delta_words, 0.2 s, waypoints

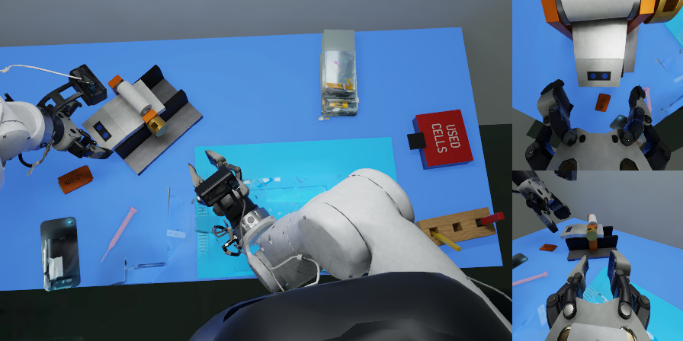R -109 897 252, -63 6 77, 78 0 63, 36. L -327 905 311, 30 92 26, 67 0 -75, 104. Camera 1005, 0 97 25, 100 0 0

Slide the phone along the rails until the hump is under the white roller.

R right 0 tipaway 0 close 1 L right 2 down 4 away 2 tipaway 0 close 1
